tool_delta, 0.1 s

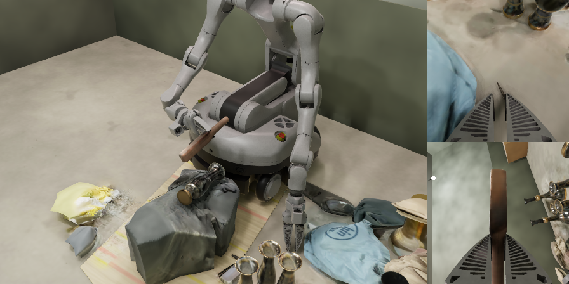R -14 939 1433, 46 -21 -86, 35 94 -4, 27. L 337 1443 1311, -2 93 -36, -100 0 8, 23. Camera 1470, 0 56 83, 100 0 0

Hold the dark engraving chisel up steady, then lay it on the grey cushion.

R500500500500500500473 L502501496501500496491
